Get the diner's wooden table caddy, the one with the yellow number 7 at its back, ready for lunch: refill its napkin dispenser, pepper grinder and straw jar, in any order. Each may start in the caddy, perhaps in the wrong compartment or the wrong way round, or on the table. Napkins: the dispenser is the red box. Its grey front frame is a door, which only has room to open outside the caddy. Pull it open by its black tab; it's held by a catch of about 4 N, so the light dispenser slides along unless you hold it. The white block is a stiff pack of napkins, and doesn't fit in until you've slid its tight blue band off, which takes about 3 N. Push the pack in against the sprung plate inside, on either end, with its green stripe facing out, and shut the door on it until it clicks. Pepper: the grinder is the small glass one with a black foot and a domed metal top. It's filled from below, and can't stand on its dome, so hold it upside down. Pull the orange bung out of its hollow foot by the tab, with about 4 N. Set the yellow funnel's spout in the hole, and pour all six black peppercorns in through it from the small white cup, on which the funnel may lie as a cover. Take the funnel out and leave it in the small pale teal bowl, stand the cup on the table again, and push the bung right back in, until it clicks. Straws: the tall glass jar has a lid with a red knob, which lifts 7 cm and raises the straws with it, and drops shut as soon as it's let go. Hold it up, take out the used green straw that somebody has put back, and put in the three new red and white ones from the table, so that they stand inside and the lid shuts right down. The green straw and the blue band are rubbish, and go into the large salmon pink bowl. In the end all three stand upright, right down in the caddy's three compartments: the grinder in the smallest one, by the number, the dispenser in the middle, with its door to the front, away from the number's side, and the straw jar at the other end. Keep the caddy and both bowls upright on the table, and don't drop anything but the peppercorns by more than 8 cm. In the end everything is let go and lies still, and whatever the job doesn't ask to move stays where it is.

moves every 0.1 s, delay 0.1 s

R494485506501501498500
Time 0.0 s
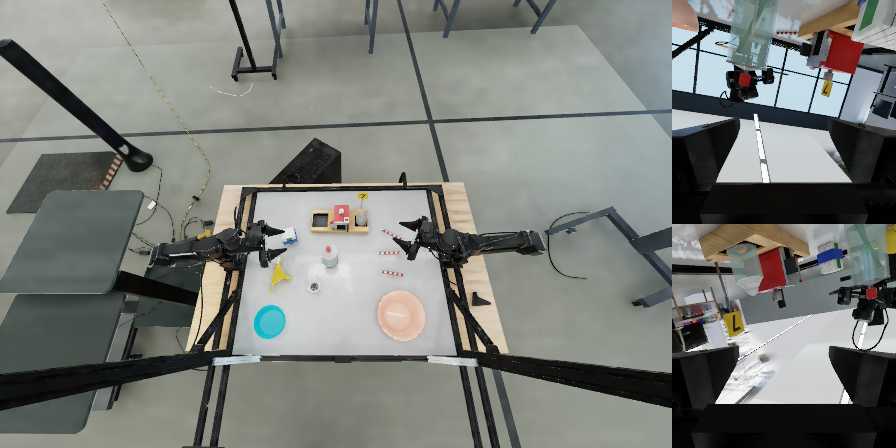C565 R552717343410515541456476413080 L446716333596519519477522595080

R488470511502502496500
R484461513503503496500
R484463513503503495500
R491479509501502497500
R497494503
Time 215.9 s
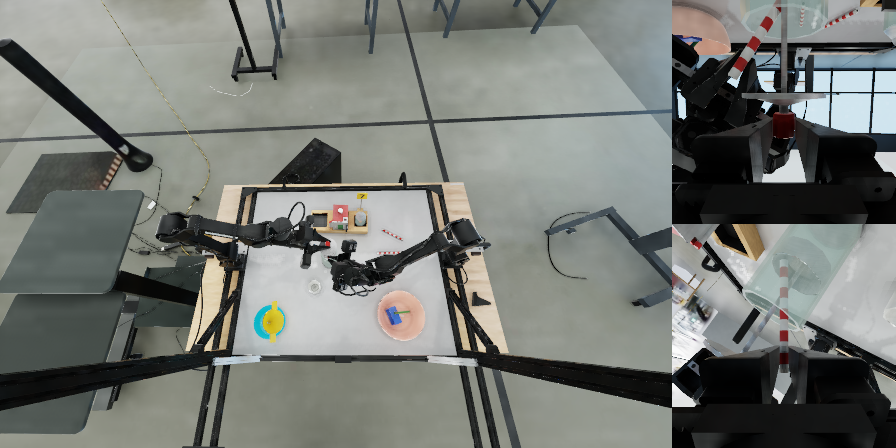C565 R487722317425544548478553418007 L489707324594534496504501600019

R500503501500500499514
R501502500500500499513
R500501500500500500511
hold
hold
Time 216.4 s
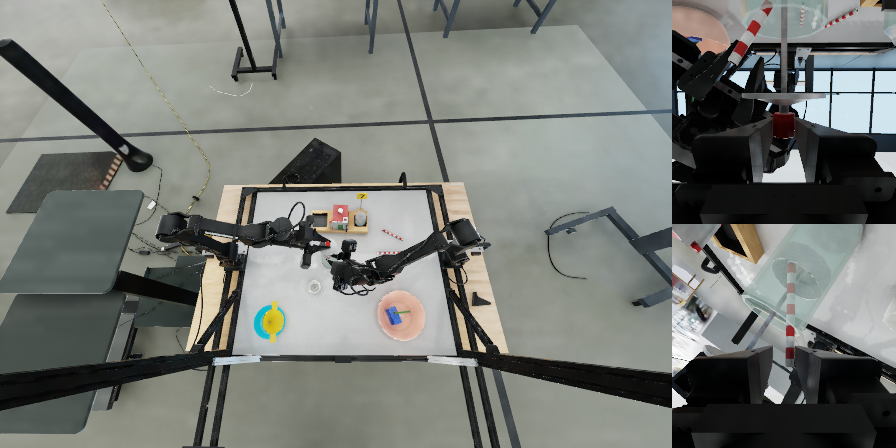C565 R487723317425545548479553418019 L489707324594534496504501600019

hold
hold
R508491495
R515482490
R519476488
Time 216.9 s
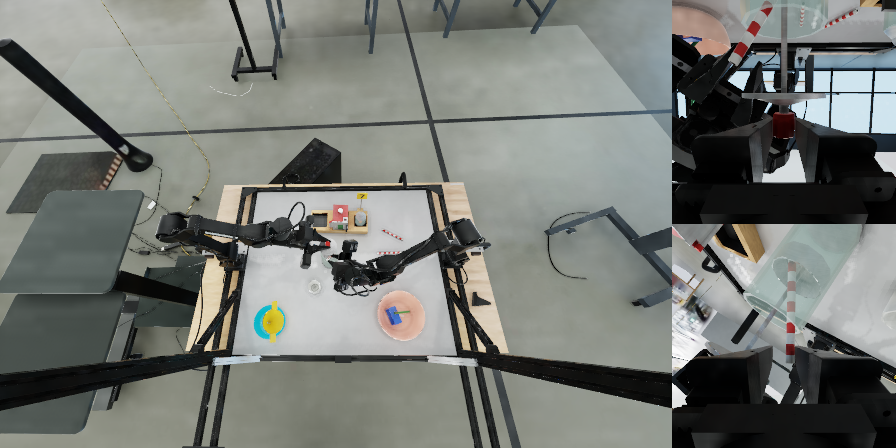C565 R488721316425545548479553418019 L489707324594534496504501600019

R519476489
R520469497499500494506
R522461506499499487506
R514473507499499491500
R505491502
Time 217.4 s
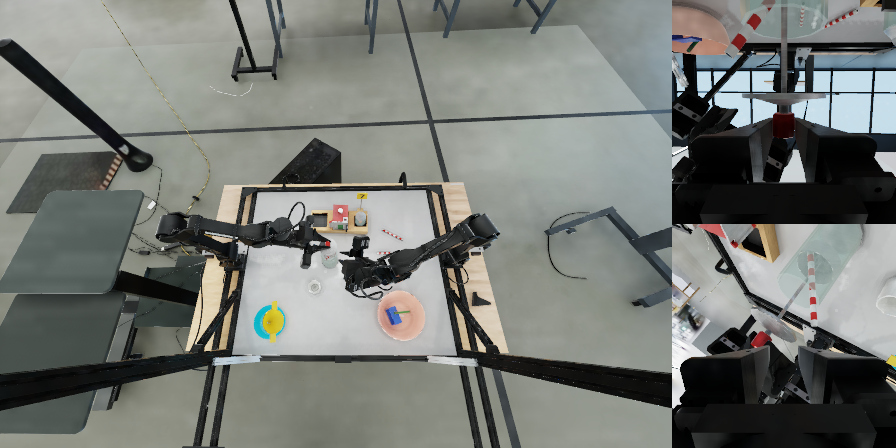C565 R498706314429552548485555418024 L489707324594534496504501600019

hold
hold
hold
R500505503499500498500
R504520510498500491500
R511540519496499482500
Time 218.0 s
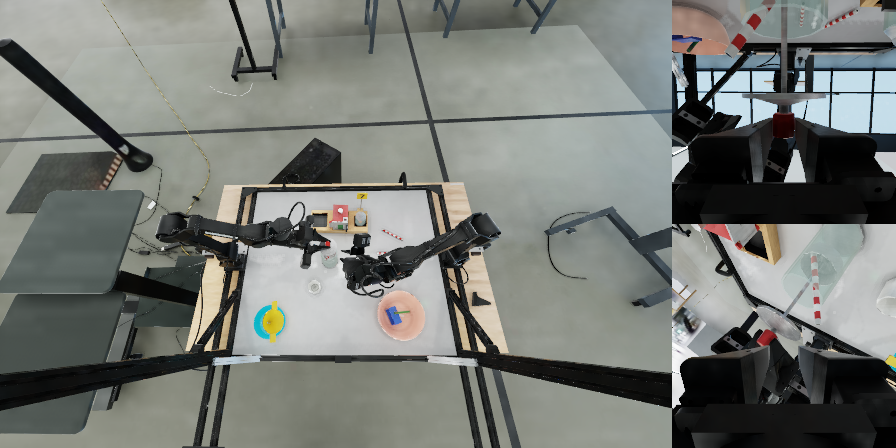C565 R499706315431555547487554417024 L489707324594534496504501600019

R522558526493499473500
R535567531489501468500
R548568529484503465500
R558563525480506464500
R563552518478509466500
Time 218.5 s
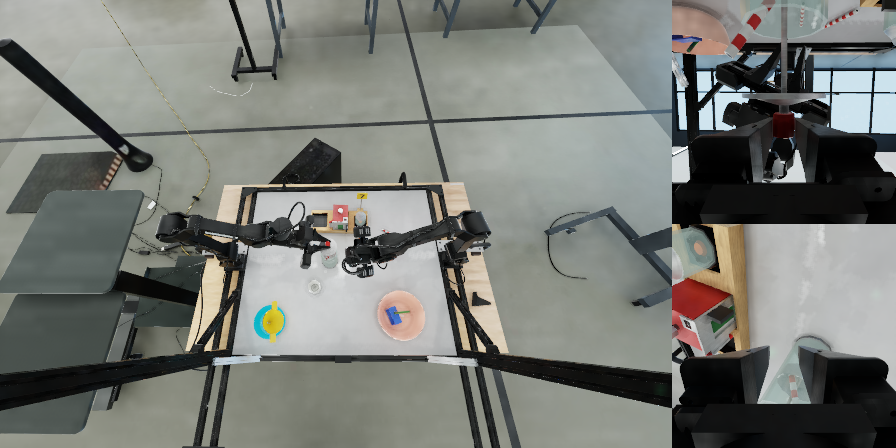C565 R516735329469589534508538408024 L489707324594534496504501600019

R563539509477511470500
R555526502478511475500
R542516499482510482500
R526508498489506489500
R510503498496503496500
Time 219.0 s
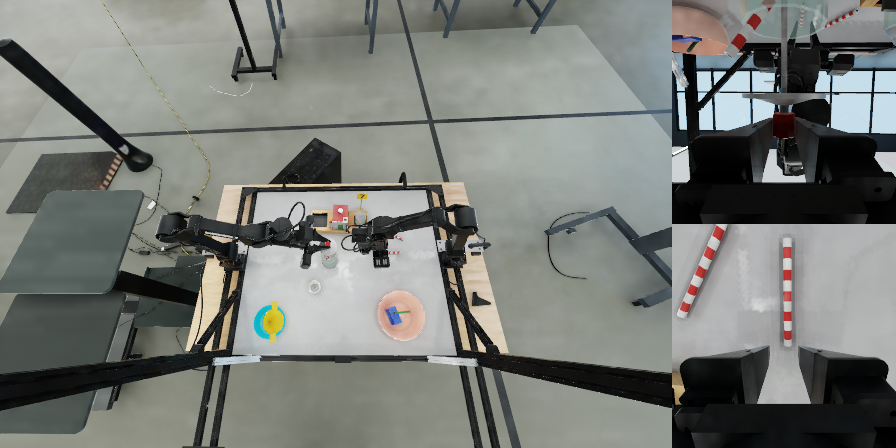C565 R542750333514599502500502400024 L489707324594534496504501600019

R502501499
hold
hold
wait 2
R502506500500499499500
R502512500
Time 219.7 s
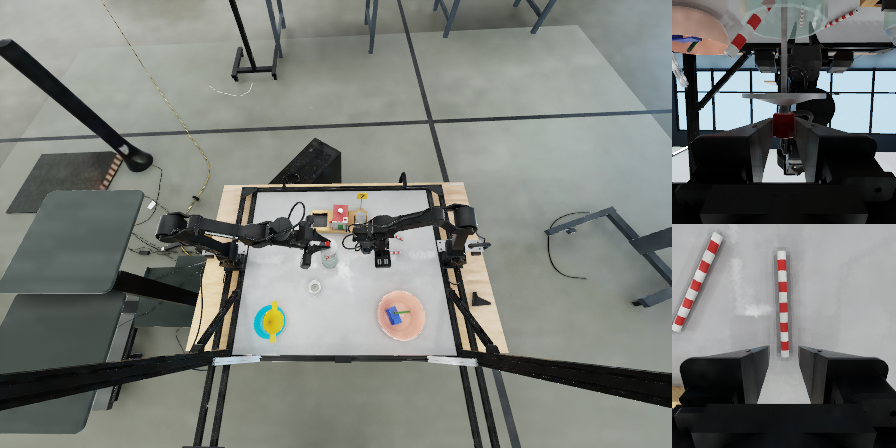C565 R543751332517599500499500400024 L489707324594534496504501600019

R503514500500498500500
R503514500
R502512499
R501508499
R501505500500499500500
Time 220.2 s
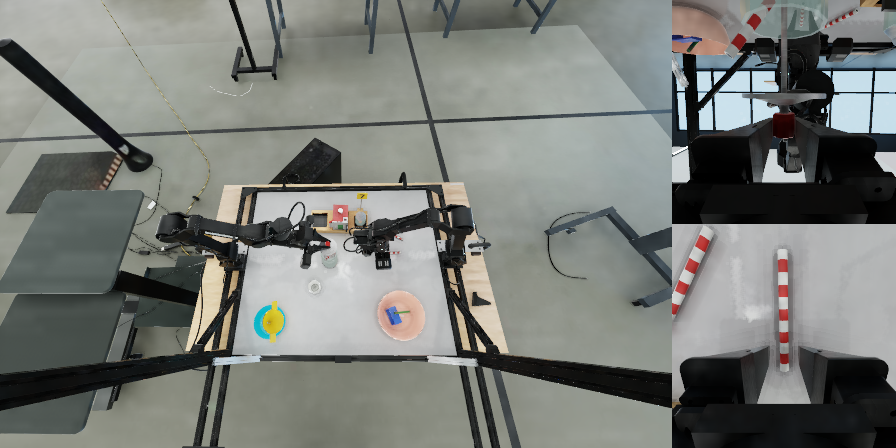C565 R544757332517599500501500400025 L489707324594534496504501600019

R500502500500499500475
R500501500500500500475
R500500500500500500487
R500500500500500500493
R500500500500500500493
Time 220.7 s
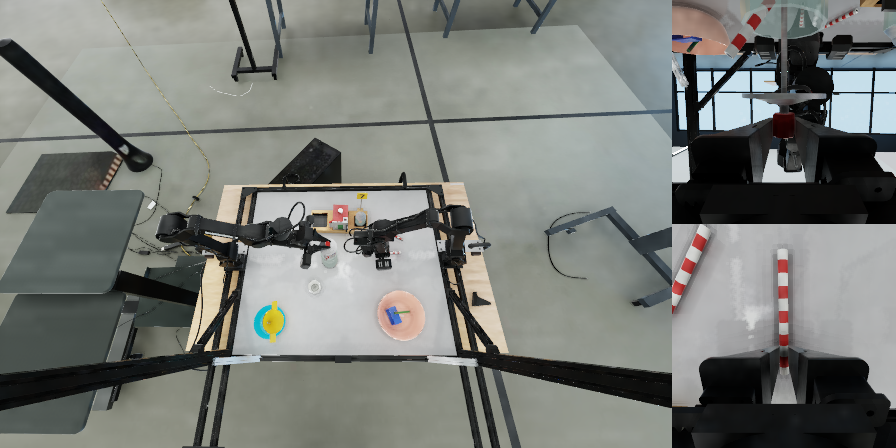C565 R545758332517599500501500400007 L489707324594534496504501600019

R500500500500500500493
R500490500
R500480501
R492467498497497507493
R485459494494495514493
R488473495496496510493
R496490499499499503493
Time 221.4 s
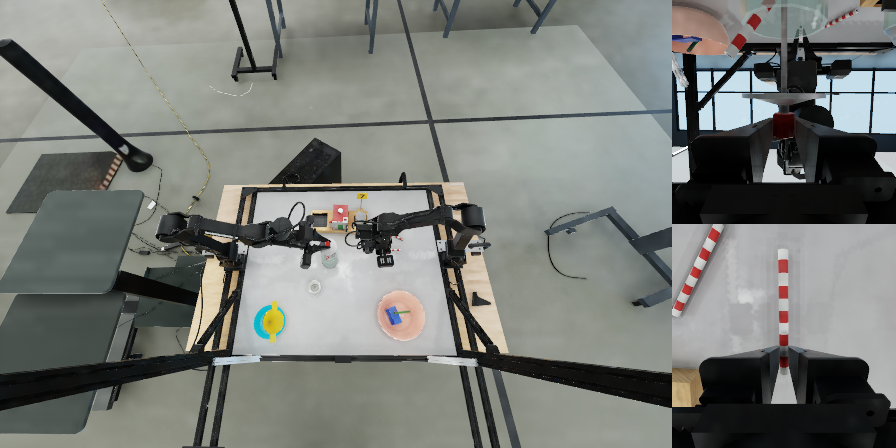C565 R541745331507600496506495400007 L489707324594534496504501600019

R500500500
hold
R498500499499500502493
R492500498498499505493
R486500496496497509493
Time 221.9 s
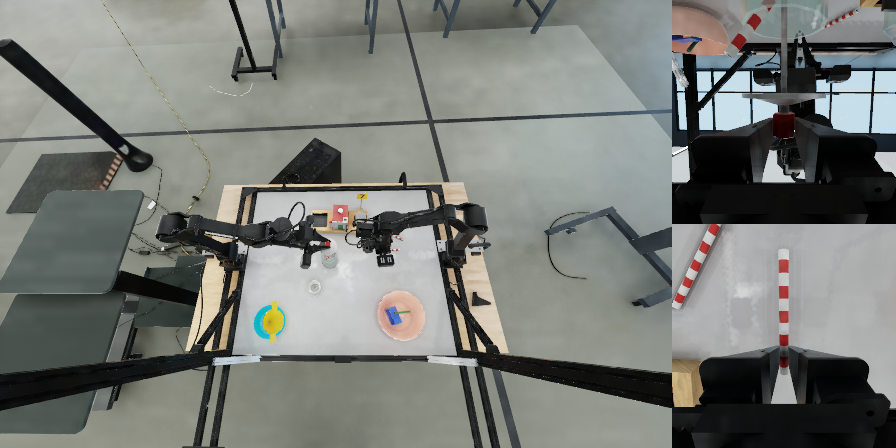C565 R540744330505600495506495400006 L489707324594534496504501600019

R478499494495495513494
R472497493493493517493
R467493492493491521494
R464489492493489524493
R462484491494488527493
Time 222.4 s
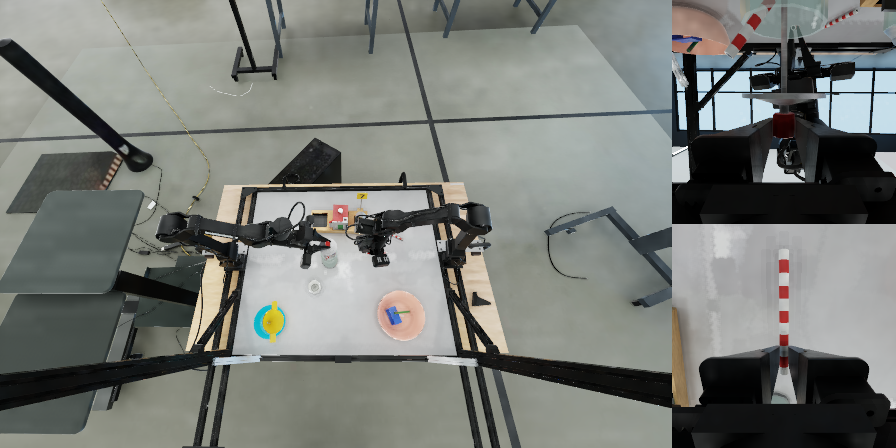C565 R528743327478596483520488403007 L489707324594534496504501600019

R462477491494486529493
R463471490496484531493
R466466491498484532493
R471463491500484532493
R477460491502483532493
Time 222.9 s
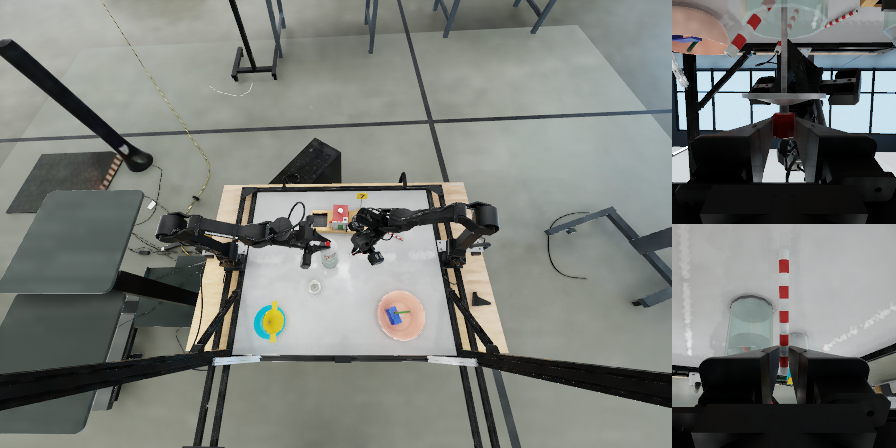C565 R509730322440572466548498412007 L489707324594534496504501600019

R484459491504483532493
R489459492505484531493
R494462492506486528493
R498464492507488525493
R502470493506489522493
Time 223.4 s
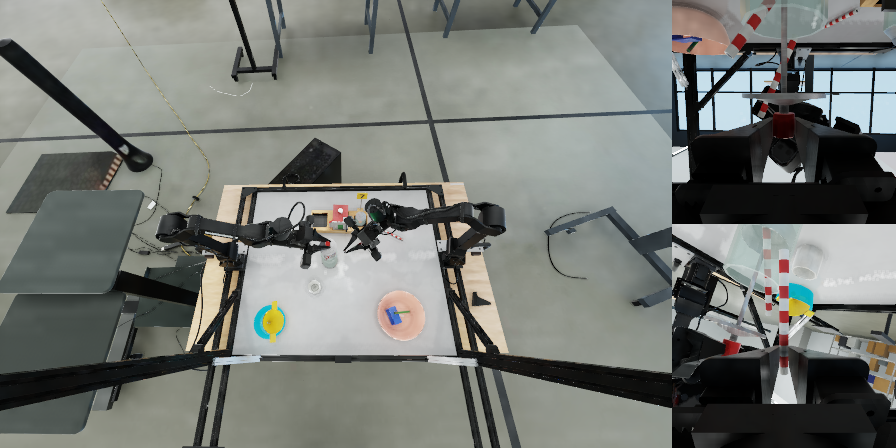C565 R503710318422538450562533429007 L489707324594534496504501600019

R503477495506491518493
R503483496504494513493
R503490497503496508493
R502496498501498503493
hold
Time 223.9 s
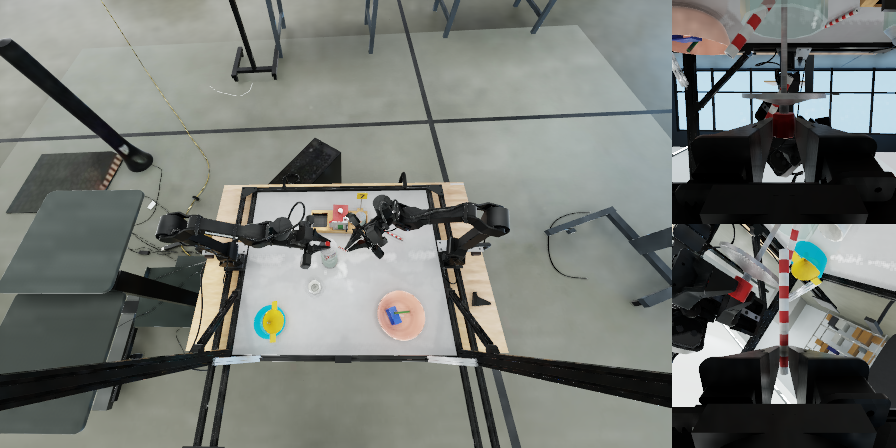C565 R504701316421523443559553439007 L489707324594534496504501600019

hold
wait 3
R496504497
R492507495
R491510493
R491509493
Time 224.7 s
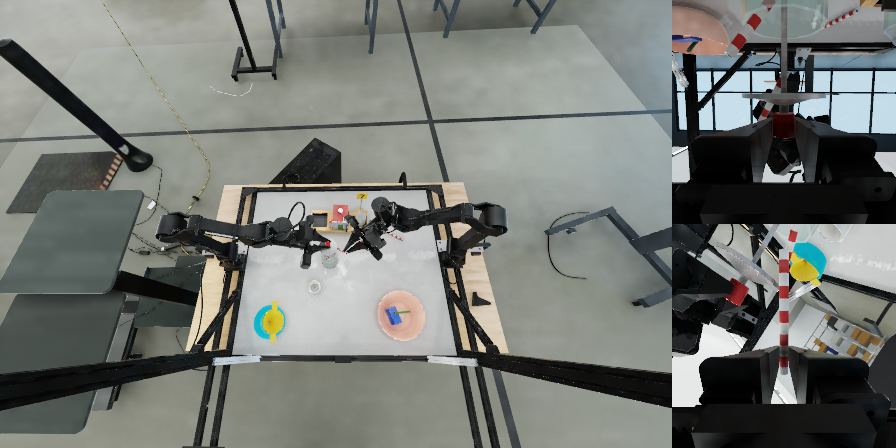C565 R502703315421523442560553440007 L489707324594534496504501600019

R491510493
R491510493
R492508494
R493509499
R495511504
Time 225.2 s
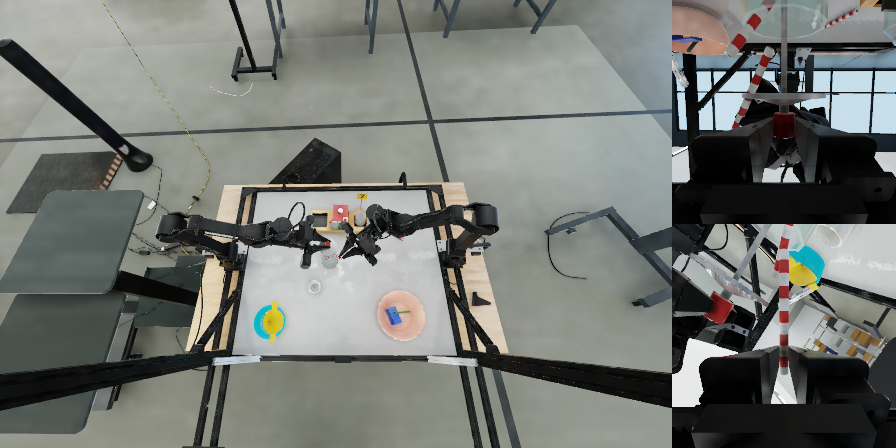C565 R498708311422523442560553440007 L489707324594534496504501600019

R495513507
R495513507
R496513507
R496511506
R496511506
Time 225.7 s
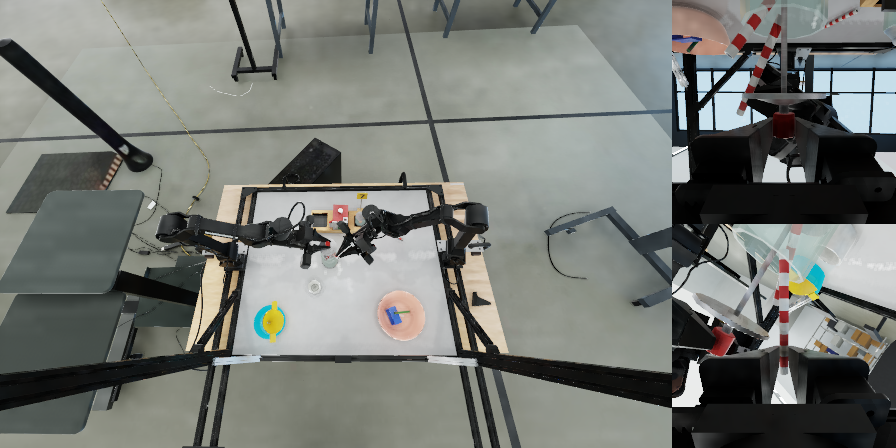C565 R496714315421523443560553439007 L489707324594534496504501600019

R496512506
R496512507
R495512507
R495512507
R496511506
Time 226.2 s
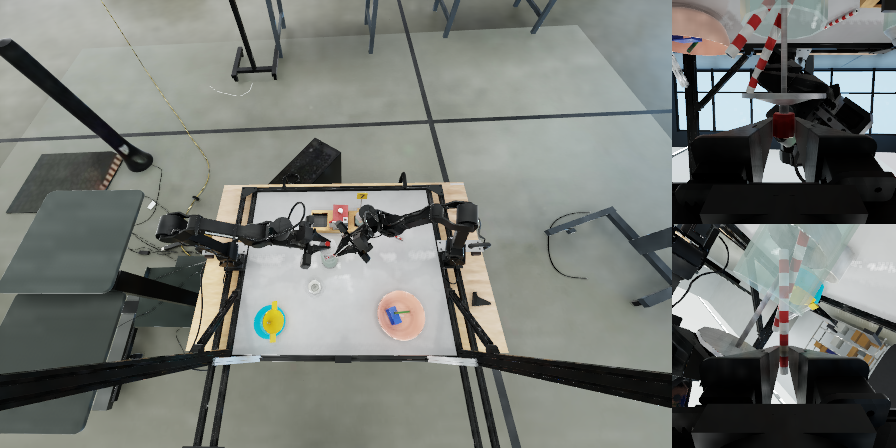C565 R493720318421523443560553439007 L489707324594534496504501600019

R497507504
R498504502
R499502500500500501514
R499501500500500500513
R500501500500500500511
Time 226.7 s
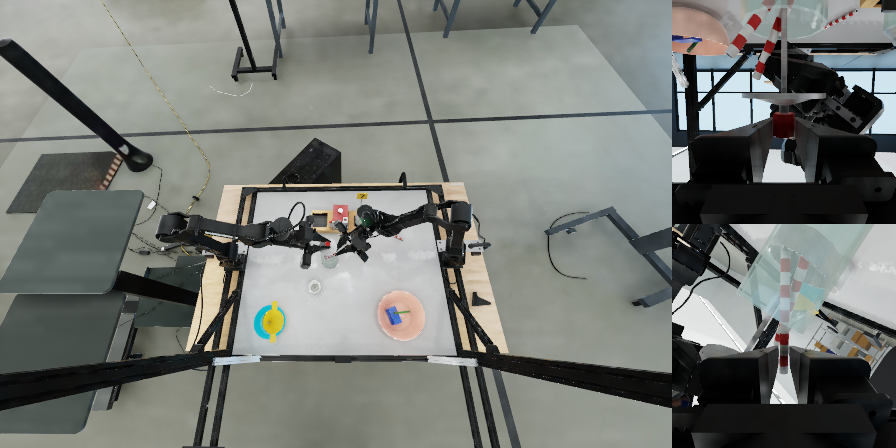C565 R492722319421523443559553439013 L489707324594534496504501600019

hold
hold
hold
hold
R508494506
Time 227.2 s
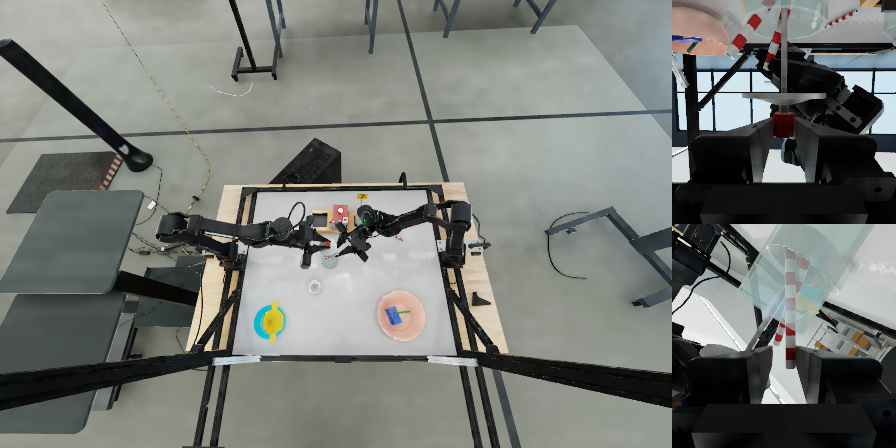C565 R492723319421522443559553439019 L489707324594534496504501600019

R516485511
R521483514500500500506
R520483514500500500506
R512489508
R504496503
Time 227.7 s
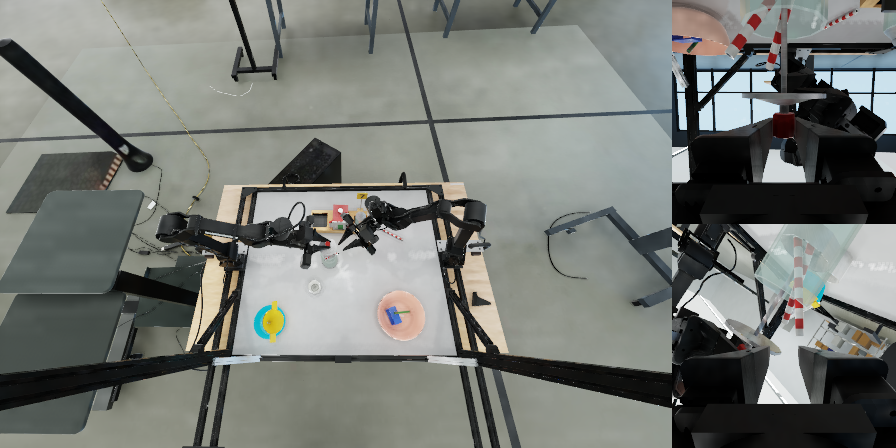C565 R500716325421522443559553439024 L489707324594534496504501600019

hold
hold
hold
R502501501499502498500
R507503505496507493500
R515507511493514486500
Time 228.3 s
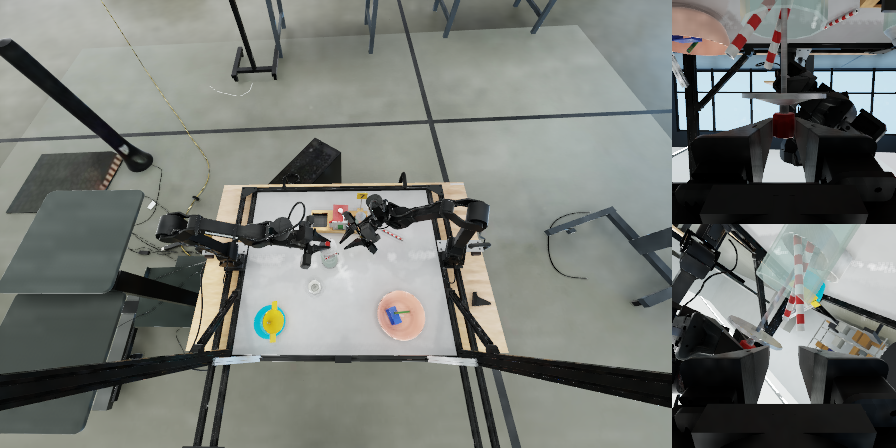C565 R501716325420523444559551438025 L489707324594534496504501600019

R524513516489521480500
R534520520486527475500
R544526523485532473500
R554532524485536472500
R564539524486539472500
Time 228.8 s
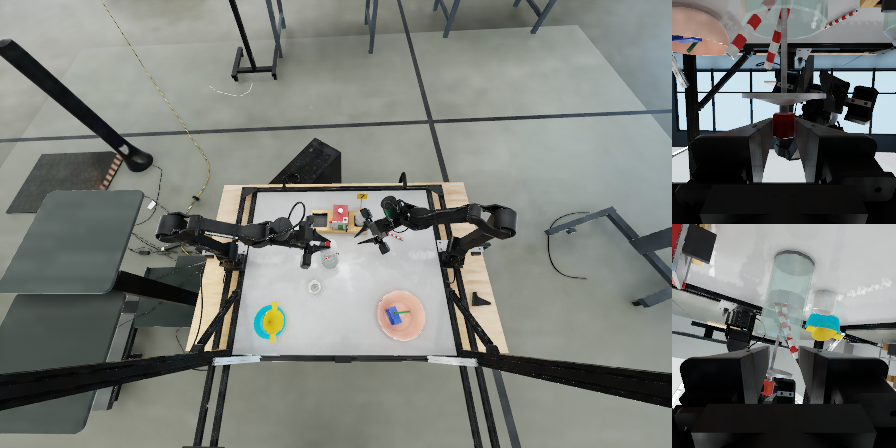C565 R517724335416548474538516409025 L489707324594534496504501600019

R571542522487540473500
R575543520490539476500
R574540517493537479500
R568536514495534482500
R557530511497529486500
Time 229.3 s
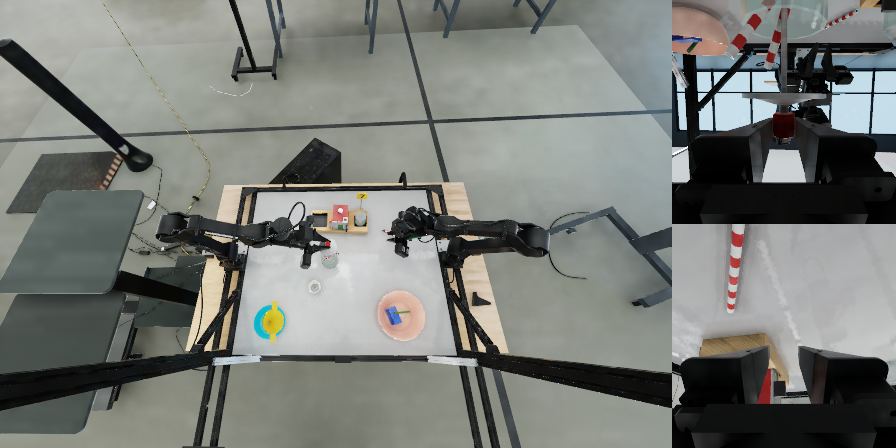C565 R552744345439578513474496404025 L489707324594534496504501600019

R543522507499521490500
R526512504500512494500
R511504502500505498500
R502501501
hold
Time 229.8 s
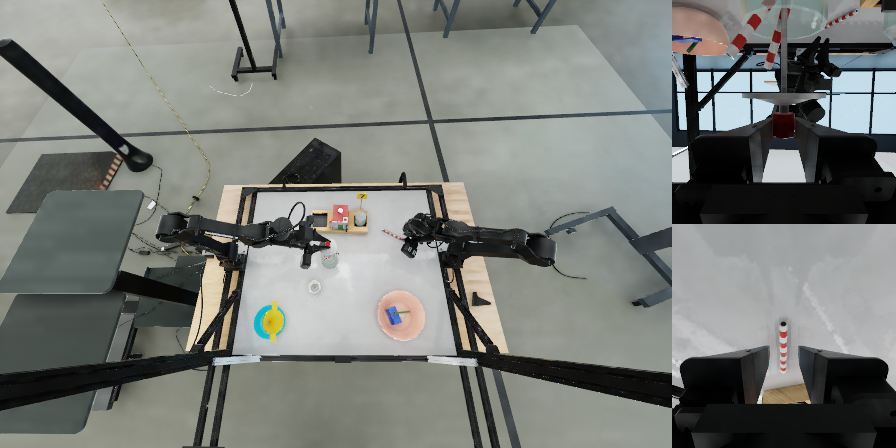C565 R567751349455585526449500414025 L489707324594534496504501600019

hold
hold
hold
R498504501
R496507503
R495509503
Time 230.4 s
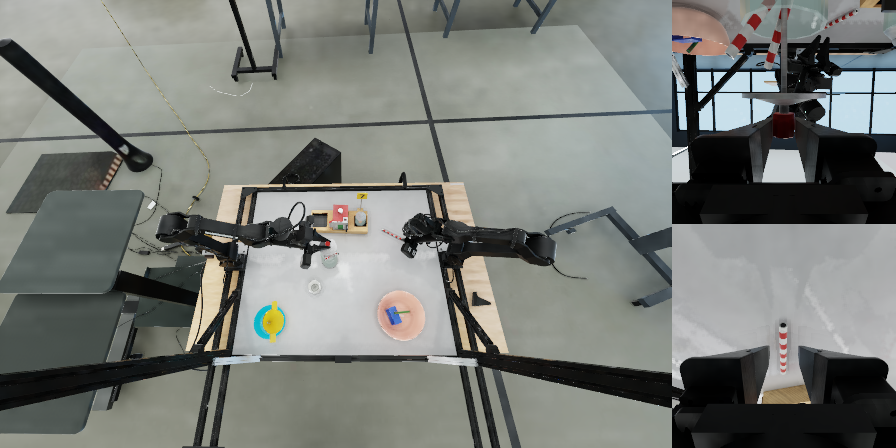C565 R566752349455585526449500414025 L489707324594534496504501600019

R495509503
R496508502
R497507502
R497506502
R498504501
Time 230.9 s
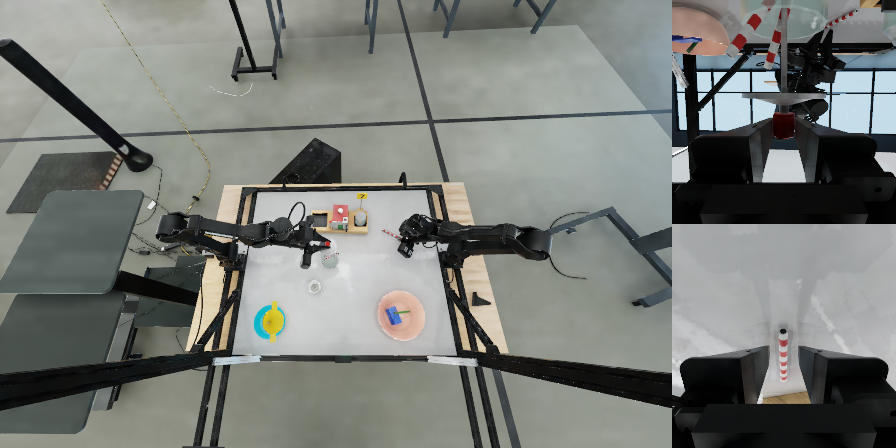C565 R564756350455585527449500414025 L489707324594534496504501600019

R499503500
R499503501
R499502501500500500475
R500501500500500500475
R500500500500500500487
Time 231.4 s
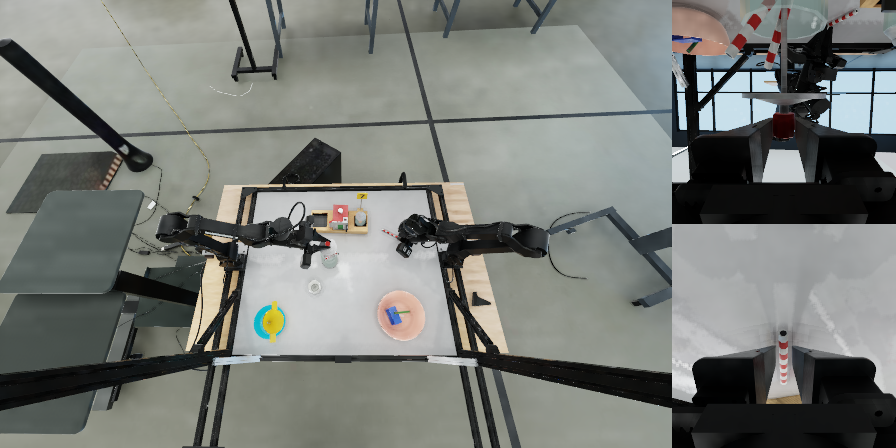C565 R563757351455585527449500414010 L489707324594534496504501600019

R500500500500500500494
R500500500500500500494
R500500500500500500494
R500490500
R500480500
R499485500
R499495500
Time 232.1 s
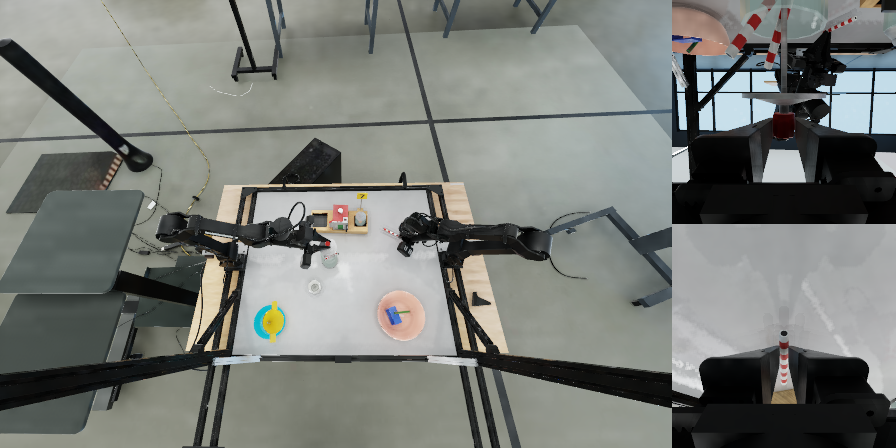C565 R564753350456586526449500414006 L489707324594534496504501600019

hold
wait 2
R499499500501499500493
R498499500502497500494
R496498501503496500493
R494497501504494500494
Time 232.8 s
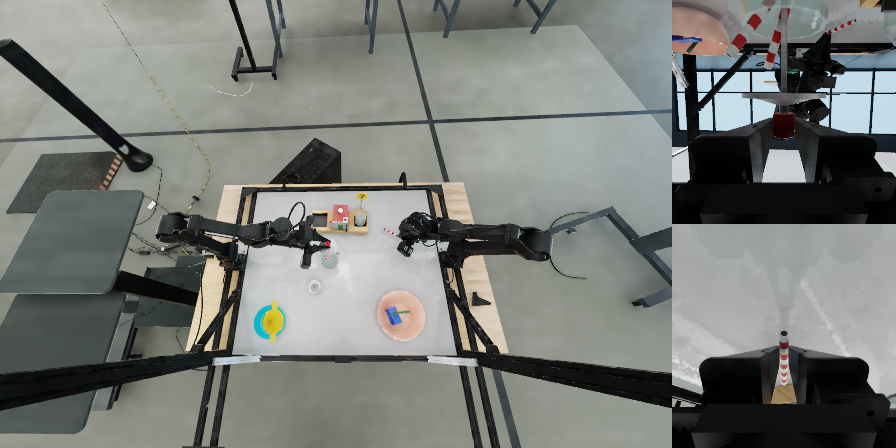C565 R563752350454585527451501413006 L489707324594534496504501600019

R492495502505491500493
R490494502507489500494
R488493502509487501493
R486492501510485501494
R485491501511485500493
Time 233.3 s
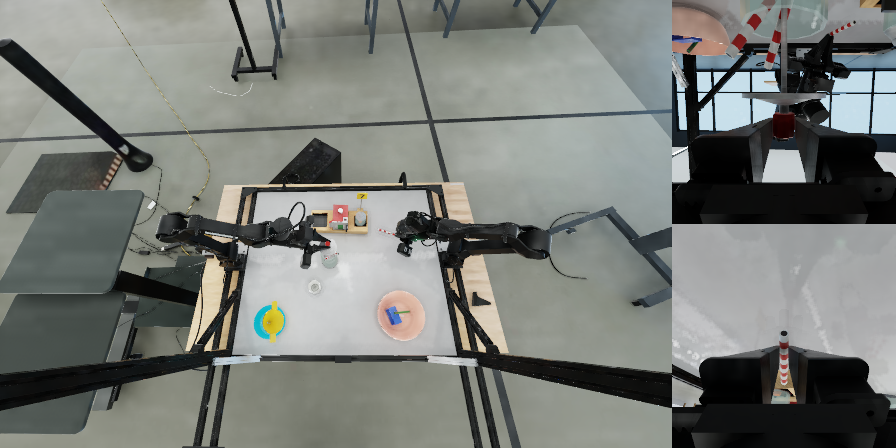C565 R558750351449582527467511406006 L489707324594534496504501600019

R483490501512483500493
R482489501514482501493
R481488501515481501493
R481488500516480500493
R480486500518479500493
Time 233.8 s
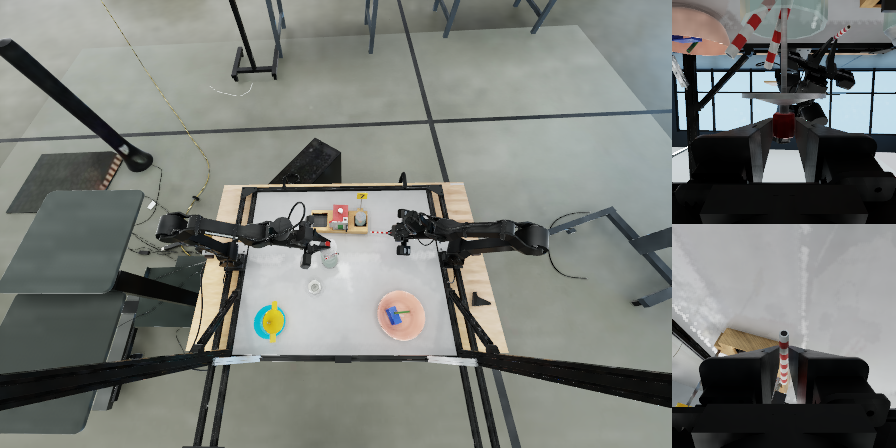C565 R550745351440575528497533406007 L489707324594534496504501600019

R479486499519479501493
R478485498520479501493
R478484498521479501493
R478483497522479501493
R478483496523479501493
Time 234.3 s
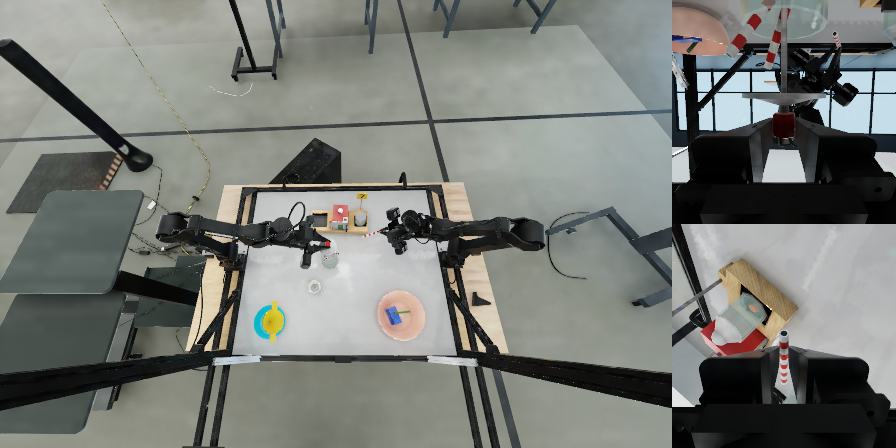C565 R540738351429564527528562427007 L489707324594534496504501600019

R478482495525480501493
R478481495525480502493
R479480494525481502493
R479480494526482502493
R480481492527482502493
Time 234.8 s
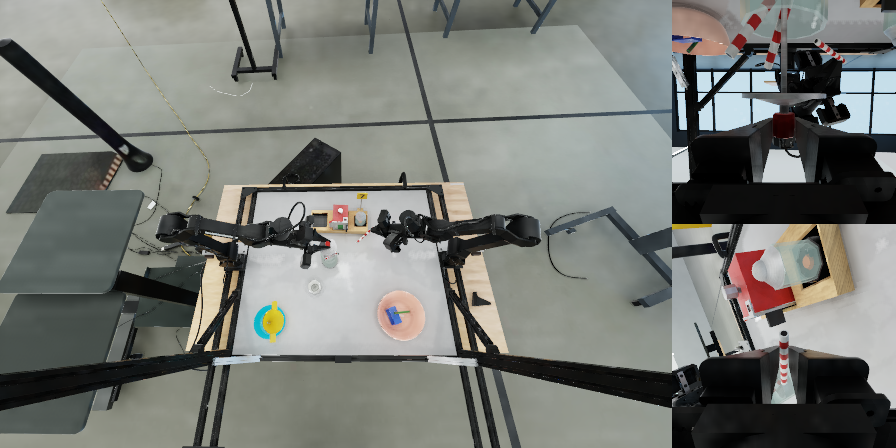C565 R528729347417550524545586477007 L489707324594534496504501600019

R481481493527484503493
R482481492527485503493
R482480491526485503493
R483481491526487503493
R485482491526488503493
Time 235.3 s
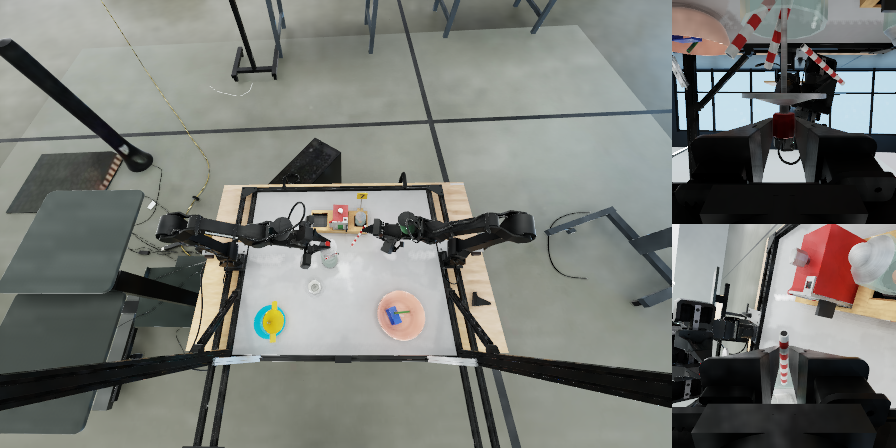C565 R520721344409536520541588525007 L489707324594534496504501600019

R486482490525489504493
R487482491525490504493
R488483491524491504493
R489484491522492504493
R490485491521493504493
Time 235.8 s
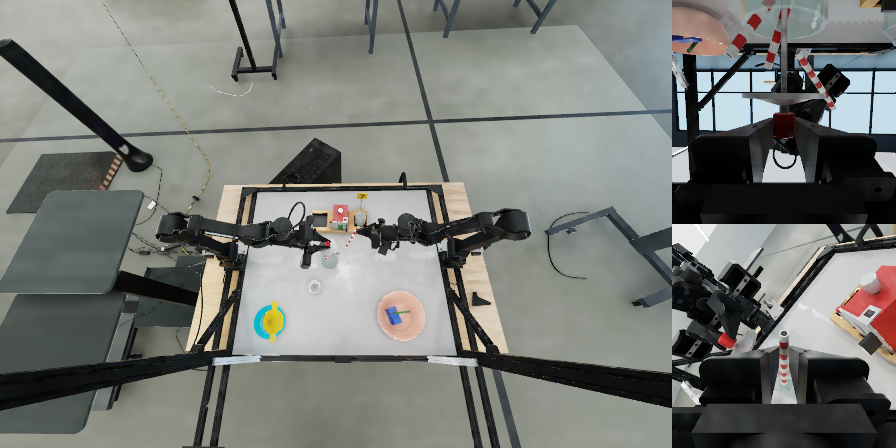C565 R513712340404522515527571566007 L489707324594534496504501600019

R491486491520494503493
R492487492518495503493
R493489493516496503493
R494490493514496504493
R495491494513497503493
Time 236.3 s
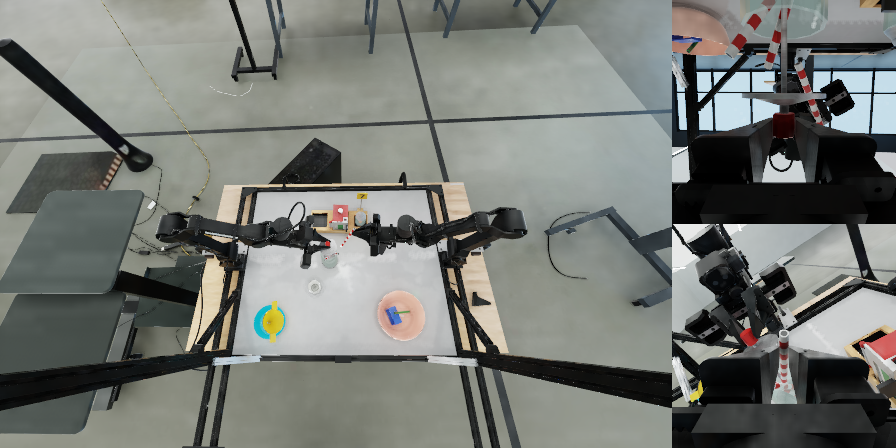C565 R509706336401513511516548586007 L489707324594534496504501600019

R496492495511498502493
R497494496508498502493
R498496497506499502493
R499498498504499501493
hold
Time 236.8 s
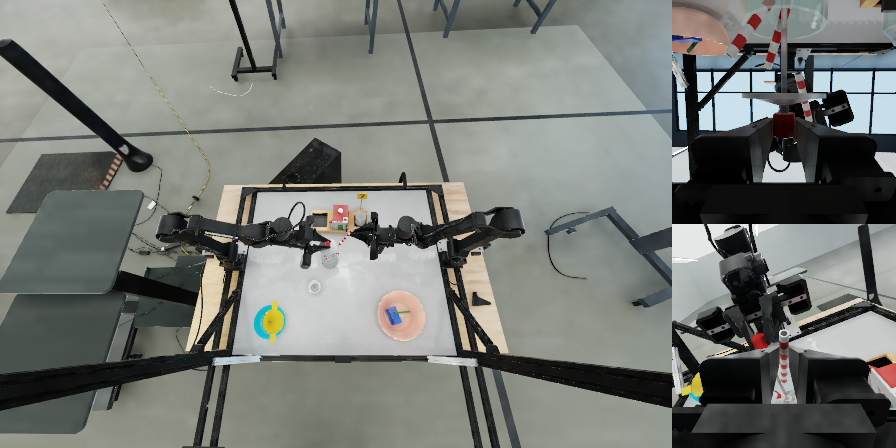C565 R507703334401507509511535593007 L489707324594534496504501600019

hold
hold
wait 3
R495504501
R490507502
R488508503
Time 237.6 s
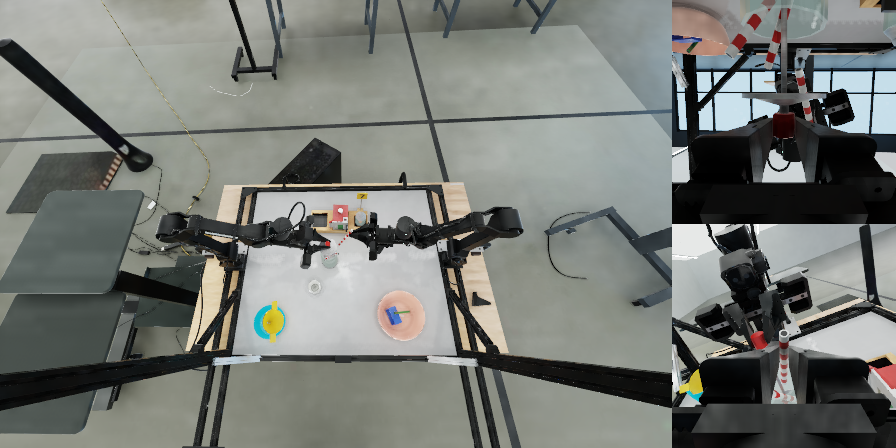C565 R506704334401507509511534593007 L489707324594534496504501600019

R488507502
R488508502
R488508502
R491505501
R493506500
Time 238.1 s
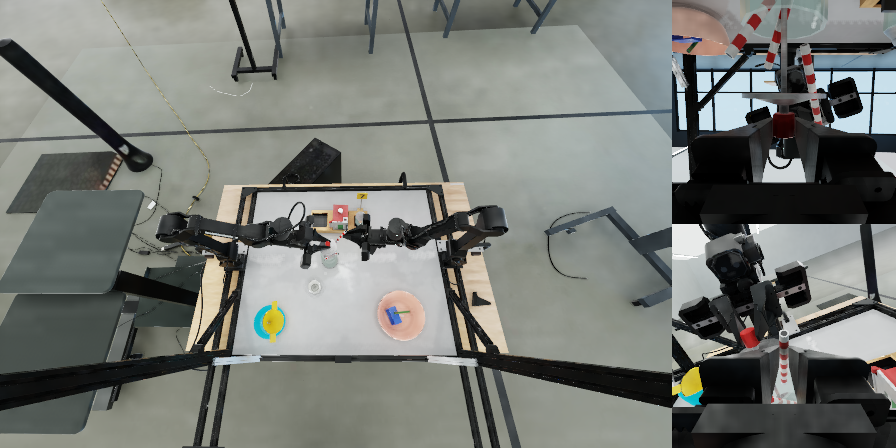C565 R500708335401507508510534593007 L489707324594534496504501600019

R493509498
R492512496
R492512496
R492511497
R493510497
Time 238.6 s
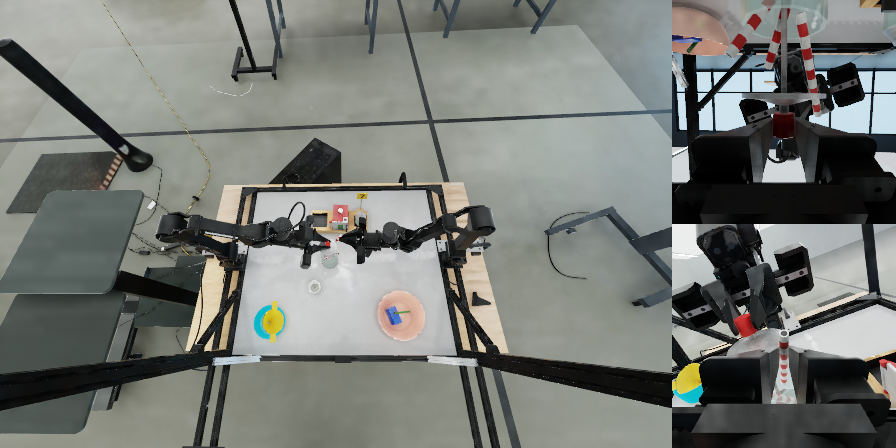C565 R497714334401507508510534593007 L489707324594534496504501600019

R493510497
R493511497
R492511497
R492512496
R492511496
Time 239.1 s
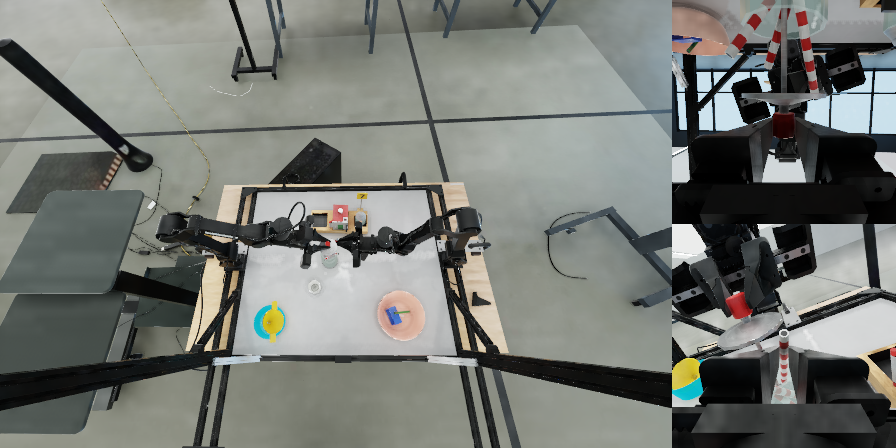C565 R493720332401508508510534594007 L489707324594534496504501600019

R493510497
R495507498
R497504499
R498502500500500500514
R499500500500500500513
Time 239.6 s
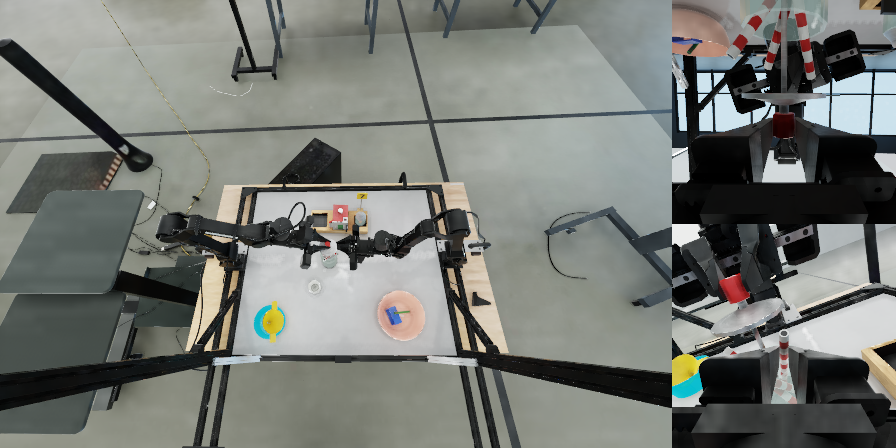C565 R491724331401507508510534594007 L489707324594534496504501600019

R499499500500500500511
hold
hold
hold
hold
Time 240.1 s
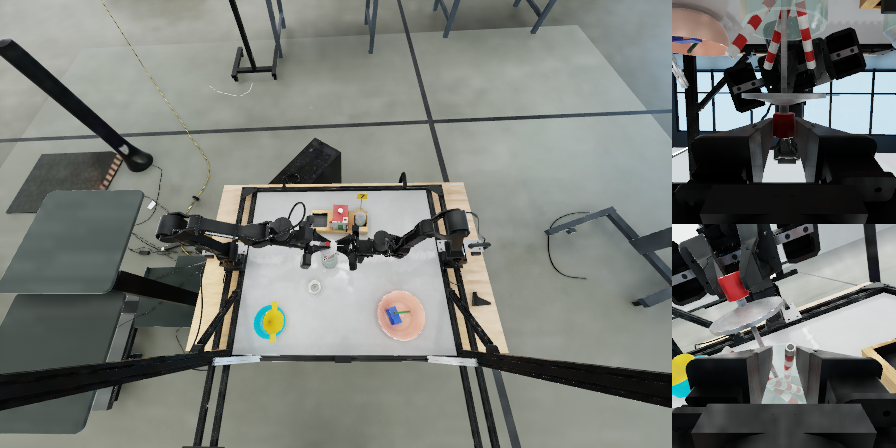C565 R491724331401508508510534594019 L489707324594534496504501600019

R506498500
R511495499
R513495499
R512495499
R512495499
R507497499
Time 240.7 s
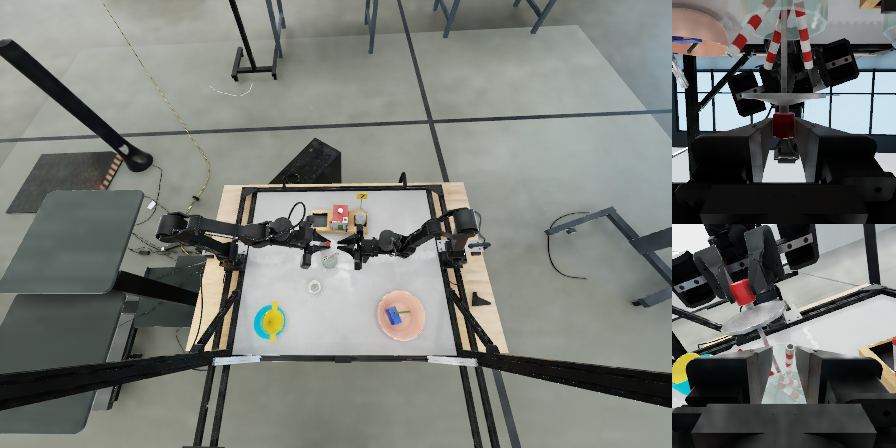C565 R496721330401507508510534594019 L489707324594534496504501600019

R512482497493500499500
R519466494486498499500
R514475495489498499500
R504493498496499499500
hold
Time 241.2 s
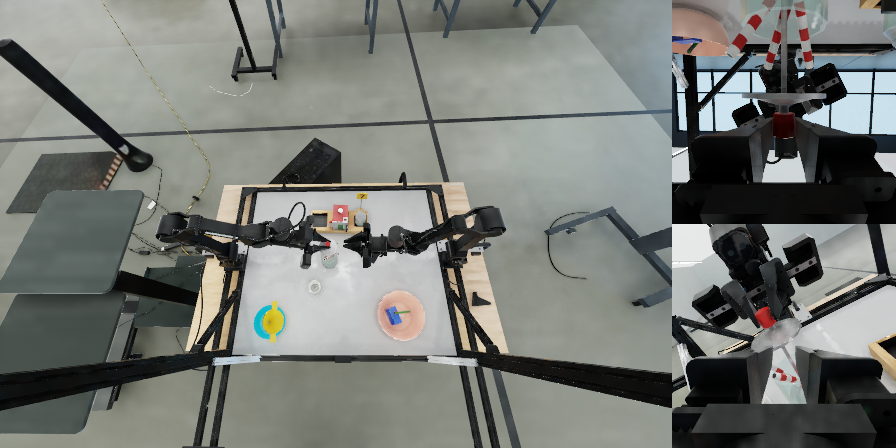C565 R501712328401510505509546589019 L489707324594534496504501600019

hold
R501499499
R504496497496500499500
R508493495491499499500
R512490492487498498500
R517488489484498497500
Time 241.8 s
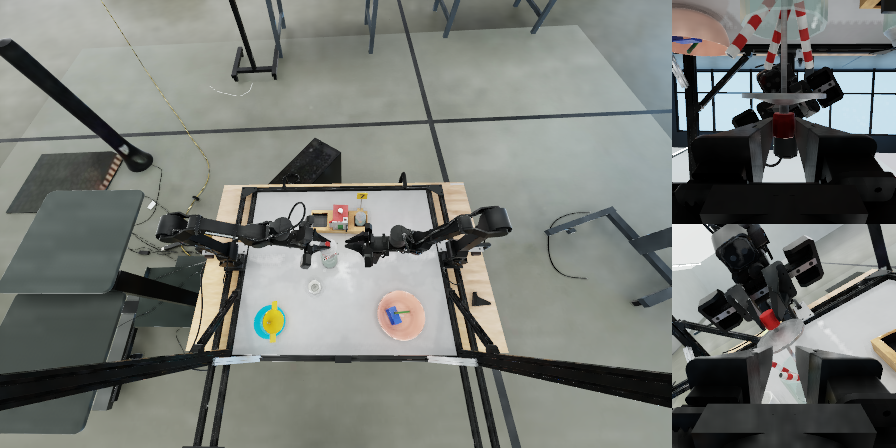C565 R503710327401511504510552585019 L489707324594534496504501600019

R521487487480498496500
R526488486477498495500
R530489486476498495500
R534491485475499494500
R536493486474499493500
